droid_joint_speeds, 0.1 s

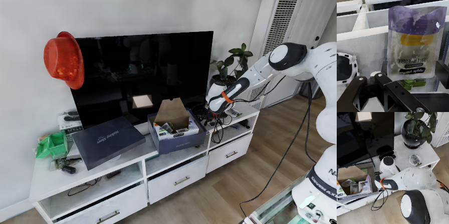R joints -31 63 26 -93 -33 159 18, 685 -47 518, 16 16 -97, 11 98 18, 70. Camera -40 615 1229, 74 -40 -53, -47 -88 1

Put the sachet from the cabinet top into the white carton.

[0.06, 0.06, -0.06, 0.06, -0.01, 0.05, 0.01, 0.20]
